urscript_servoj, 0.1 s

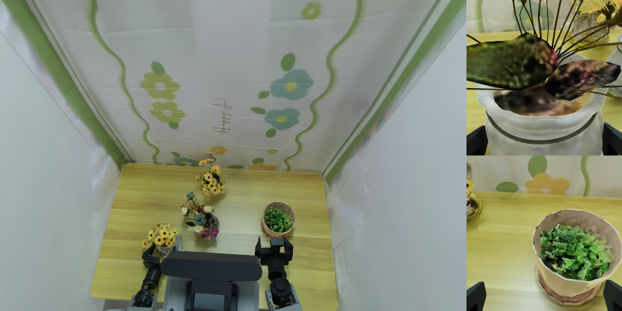R joints 45 -16 8 143 -12 -32 -15, 337 -185 206, 90 6 -44, 7 -100 0, 89. L joints -49 7 5 -116 7 -12 10, 317 246 59, 97 -16 -18, -16 -99 1, 84. Camera 64 -33 1323, 49 1 -87, 5 -100 2
servoj([0.7852, -0.2732, 0.1429, 2.5033, -0.2021, -0.5586, -0.2704]) # right
rq_move(3) # right
servoj([-0.8525, 0.1178, 0.0824, -2.0291, 0.1253, -0.2055, 0.1736]) # left
rq_move(17) # left

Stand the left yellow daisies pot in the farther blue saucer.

rq_move(0) # right
servoj([-0.8701, 0.0903, 0.0897, -2.0455, 0.1164, -0.2254, 0.1884]) # left
rq_move(131) # left
